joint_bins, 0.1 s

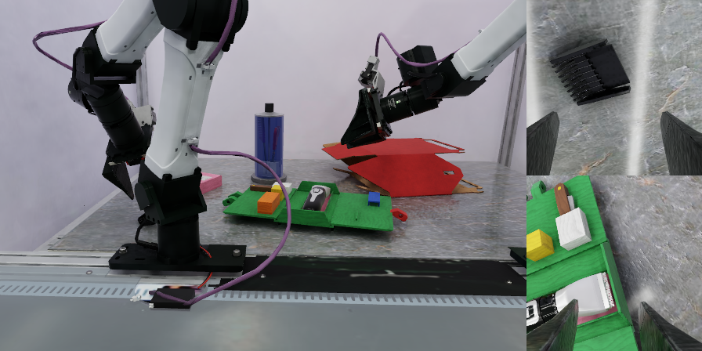R joints 29 97 54 14 -36 8, 329 1 144, 32 87 -38, 79 -47 -40, 36. L joints 49 69 41 -52 29 41, 169 408 76, 47 -18 -86, 4 -97 23, 61. Camera -551 157 300, 96 4 -26, 4 -100 0

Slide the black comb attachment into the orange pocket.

117 126 121 134 120 135 106 127 127 127 129 125 117 182
